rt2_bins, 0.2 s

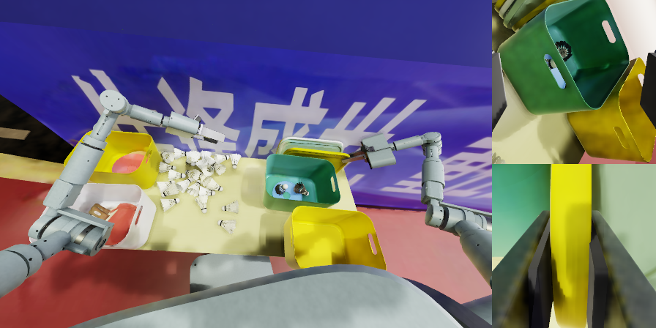R 522 -615 197, 20 74 -64, 96 -27 -1, 12. L 592 -14 361, -11 -88 -47, -57 -33 75, 68. Base. Head -11 58. Camera 170 -13 850, 51 -15 -85, -18 -98 6

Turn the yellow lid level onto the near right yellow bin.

0 129 128 128 128 128 128 255 128 128 128 128 128 128 57 128 128 128 128 128
